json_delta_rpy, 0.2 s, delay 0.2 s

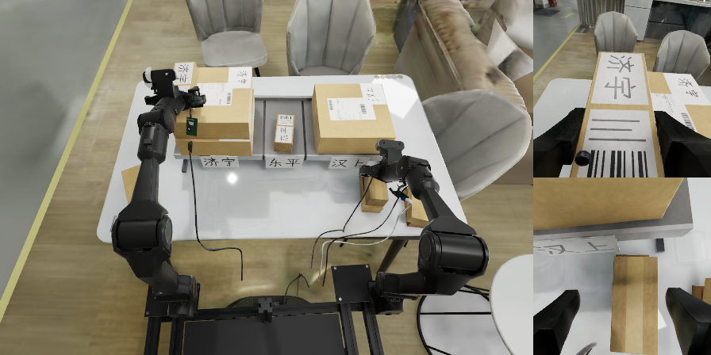R 342 -310 138, 46 3 -89, -5 -100 -6, 83. L 499 283 348, 91 -5 -42, -3 -100 5, 62. Camera -136 49 954, 50 0 -87, -1 -100 -1

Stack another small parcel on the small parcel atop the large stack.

{"right": {"position": {"x": 0.9, "y": -1.2, "z": -0.9}, "rotation": {"roll": -0.4, "pitch": 0.1, "yaw": 0.3}, "grip": 1.00}, "left": {"position": {"x": 1.5, "y": 2.5, "z": -1.7}, "rotation": {"roll": 0.5, "pitch": 0.0, "yaw": 0.1}, "grip": 0.61}}
